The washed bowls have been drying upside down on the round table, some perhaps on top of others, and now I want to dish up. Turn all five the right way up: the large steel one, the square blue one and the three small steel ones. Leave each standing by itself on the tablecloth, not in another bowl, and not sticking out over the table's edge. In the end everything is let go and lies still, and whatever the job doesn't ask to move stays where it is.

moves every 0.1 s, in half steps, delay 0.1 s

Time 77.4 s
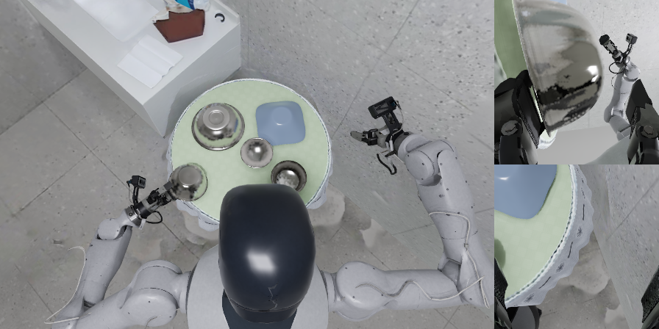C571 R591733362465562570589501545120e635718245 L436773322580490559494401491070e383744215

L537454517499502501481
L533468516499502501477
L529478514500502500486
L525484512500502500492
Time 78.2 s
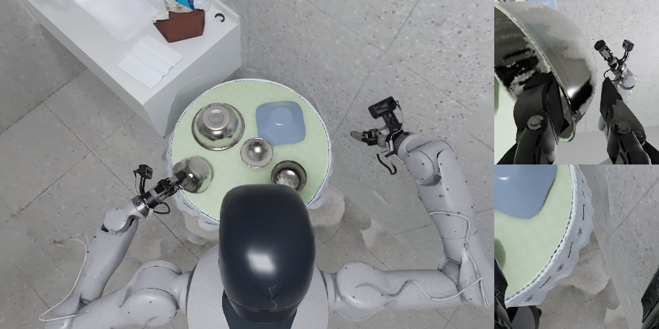C571 R591733362465562570589501545120e635718245 L445763328580494560496400495024e380741217

L517504506495502507482
L525492512496502504485
L536478519496502504486
L546464523492502510487
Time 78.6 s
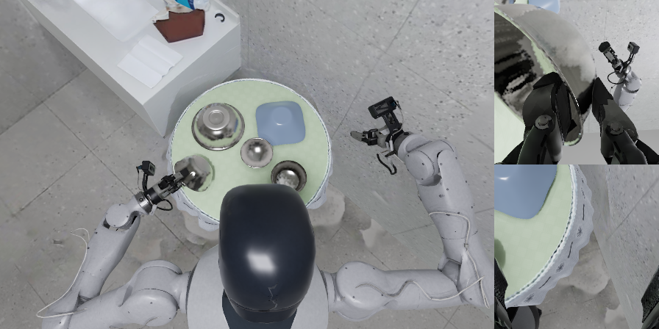C571 R591733362465562570589501545120e635718245 L449761331580497560499400497012e379739220

L551452524491502514490
L542438516489504521490
L529434511486504526491
L515458505494502517491
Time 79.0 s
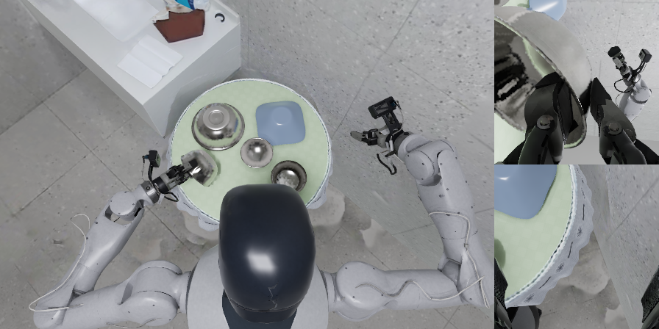C571 R591733362465562570589501545120e635718245 L457752336579513559511401508010e376734226

L509482498
L503502497
hold
hold
